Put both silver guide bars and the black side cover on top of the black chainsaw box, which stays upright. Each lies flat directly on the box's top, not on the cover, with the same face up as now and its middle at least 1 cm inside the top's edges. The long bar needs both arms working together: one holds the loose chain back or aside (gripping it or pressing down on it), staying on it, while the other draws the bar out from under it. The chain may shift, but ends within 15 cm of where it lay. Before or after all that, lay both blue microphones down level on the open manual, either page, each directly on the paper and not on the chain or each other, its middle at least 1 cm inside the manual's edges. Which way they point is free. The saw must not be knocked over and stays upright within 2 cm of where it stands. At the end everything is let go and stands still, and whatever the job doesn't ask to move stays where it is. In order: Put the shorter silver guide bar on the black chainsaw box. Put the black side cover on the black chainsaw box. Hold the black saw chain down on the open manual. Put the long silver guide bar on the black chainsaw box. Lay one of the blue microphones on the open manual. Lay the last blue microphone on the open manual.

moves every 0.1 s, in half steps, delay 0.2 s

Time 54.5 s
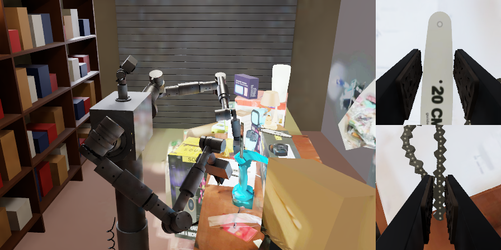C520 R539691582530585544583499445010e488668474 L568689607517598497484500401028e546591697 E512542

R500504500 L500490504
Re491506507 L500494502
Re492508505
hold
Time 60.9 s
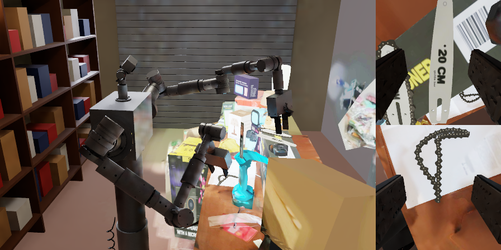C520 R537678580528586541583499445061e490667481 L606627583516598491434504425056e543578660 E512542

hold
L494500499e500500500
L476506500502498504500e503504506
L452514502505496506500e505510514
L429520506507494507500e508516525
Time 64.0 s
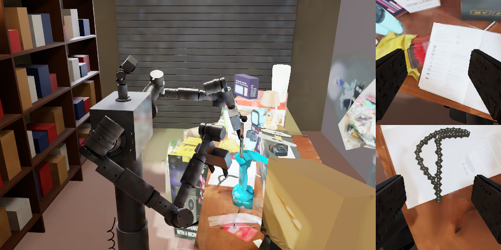C520 R537678580528586541583499445061e489667482 L568649625534589529508528404056e546607689 E512542

L554572597514446457500e478572522
L542564596514452457500e476568522
L529556587513460459500e474562520
L516546576511466463500e476554518
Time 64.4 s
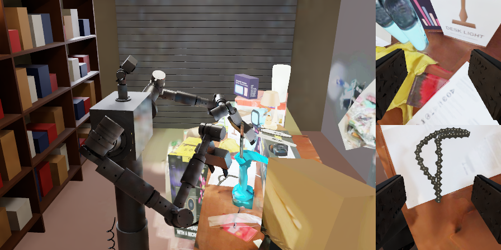C520 R537678580528586541583499445061e489667482 L582664644543573553555525421056e543621693 E512542

L509536561509474469500e479544514
L504524545508484477500e483534511
L500514526505492486500e489520507
L499506510502496496500e496506502
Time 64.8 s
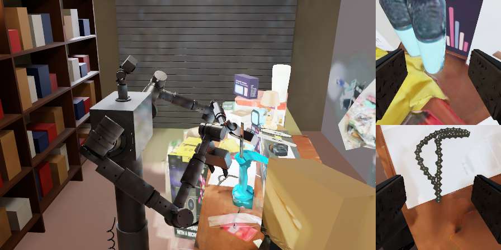C520 R537678580528586541583499445061e489667482 L586672659546557568577513437056e538632696 E512542

hold
hold
hold
hold
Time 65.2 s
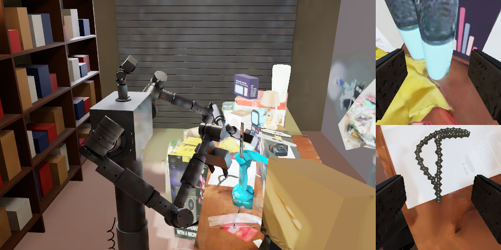C520 R537678580528586541583499445061e489667482 L586674661546554571579511440056e537634697 E512542

L507506511500500500494
L514514523500500498494
L514516523
L512514521
L513512517
L510514519
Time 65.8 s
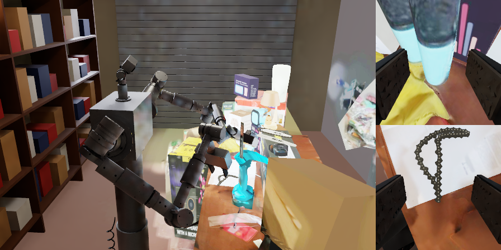C520 R537678580528586541583499445061e489667481 L588676664547554570579510439051e537634699 E512542

L510514519
L512514519
L509510515
L507506511
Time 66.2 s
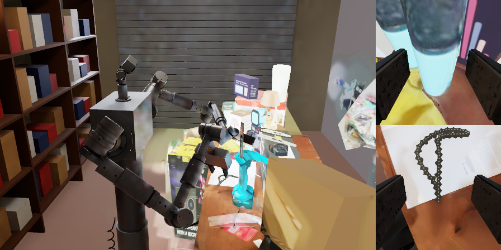C520 R537678580528586541583499445061e489667481 L591679668547554570579510440051e536634702 E512542

L504502504500500502460
L500500502500500502460
L500500500500500500460
L500500500500500500460
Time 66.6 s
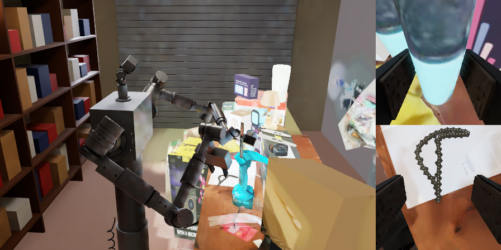C520 R537678580528586541583499445061e489667481 L592680669547554570579511440041e536634704 E512542

L500500500500500500460
L497492494
L493484487
L491480485
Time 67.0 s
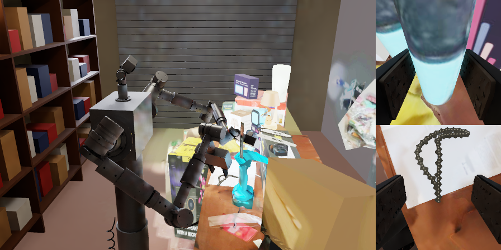C520 R537678580528586541583499445061e489667481 L592680670546554570579511440041e536634703 E512542

L489478483
L489478483
L491480483
L495488492
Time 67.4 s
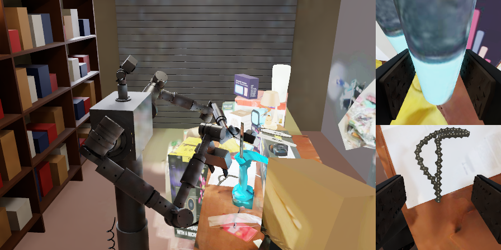C520 R537678580528586541583499445061e489667481 L590676668546553571579511440041e536633702 E512542

L498496498
hold
hold
hold
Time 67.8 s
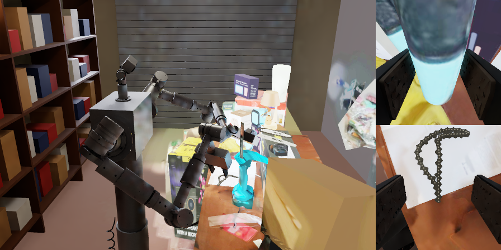C520 R537678580528586541583499445061e489667481 L589674666546553571579511440041e537633700 E512542

hold
hold
L498498496492498501490e500498504
L492494481474492504490e501494510
L483486466453484506490e501492514
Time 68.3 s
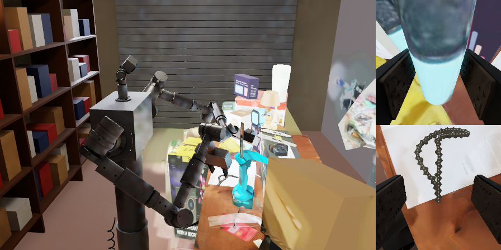C520 R537678580528586541583499445061e489667481 L588675666546554570579511440041e537633701 E512542

L478476456443482509490e500490518
L480470454449484508490e500490518
L487474469465490505490e501494510
L495488488486496503490e500498504
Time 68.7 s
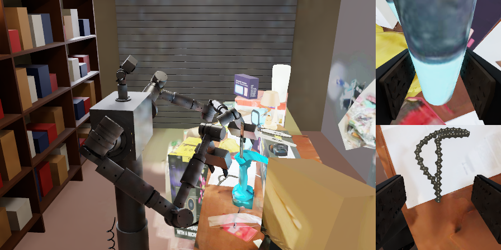C520 R537678580528586541583499445061e489667481 L585671658536577553585496448041e537632703 E512542

hold
hold
hold
hold
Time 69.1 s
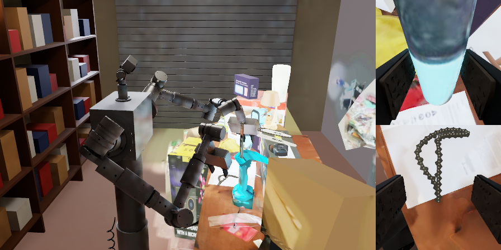C520 R537678580528586541583499445061e489667481 L584668655533583545587492451041e536632705 E512542

L489520483487498507490e494510503
L461564439456494524490e477538512
L427592390422486542490e458568525
L409576362406476550490e443582529
L418534371412470549490e442574527
L451504418441476533490e458550519
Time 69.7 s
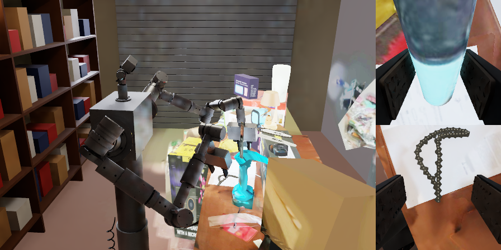C520 R537678580528586541583499445061e489667481 L574681638512599509592492461041e532639708 E512542

L482498470477490512490e481520508
L496500496
hold
hold
